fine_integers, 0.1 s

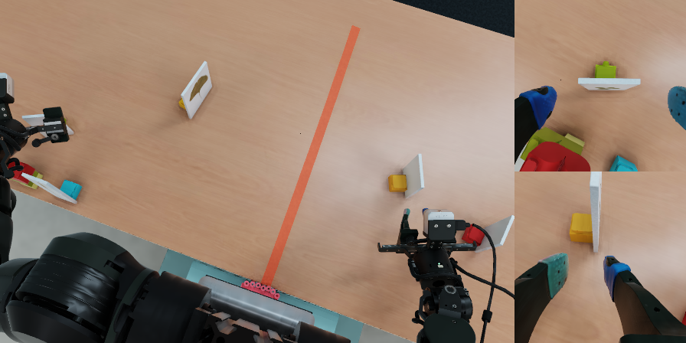R 303 -228 69, 81 27 -51, 34 -94 5, 27. L 222 504 124, 56 28 -78, 44 -90 0, 92. Camera 48 -2 915, 26 9 -96, 34 -94 0
30251,-22829,6912,-25772,-4941,-14736,2679,22226,50426,12353,-27552,-6470,-9738,9207

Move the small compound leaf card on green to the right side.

30245,-22833,6901,-25761,-4944,-14738,6710,22419,50486,12035,-27466,-6487,-9743,8570
